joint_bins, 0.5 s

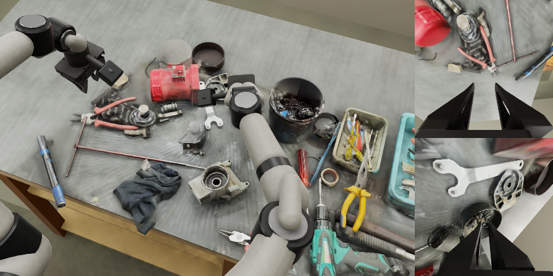R joints -73 16 -65 -62 -15 14 -56, 641 -50 51, 43 9 -90, 82 37 43, 14. L joints 20 151 40 -99 54 -4 -75, 505 304 137, -1 0 -100, -98 18 1, 41. Camera 4 -191 947, 48 18 -86, 35 -94 0

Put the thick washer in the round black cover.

132 128 129 131 125 127 135 73 128 128 128 128 128 128 128 120
